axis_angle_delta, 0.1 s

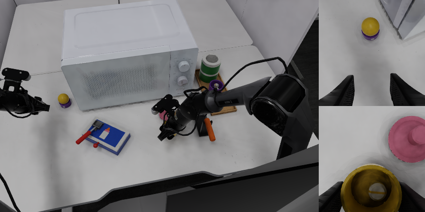R 306 -92 31, 27 20 -94, 58 -81 0, 58. L 407 337 149, 48 -21 -85, -40 -92 0, 39. Camera -142 37 796, 58 -12 -80, -19 -98 0

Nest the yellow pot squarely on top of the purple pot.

right position: 0.2 0.1 0.3; rotation: 0.67 -0.17 -0.72 0.7; gripper: 4.9
left position: 0.0 0.0 0.0; rotation: -0.01 -0.87 0.50 0.1; gripper: 4.0
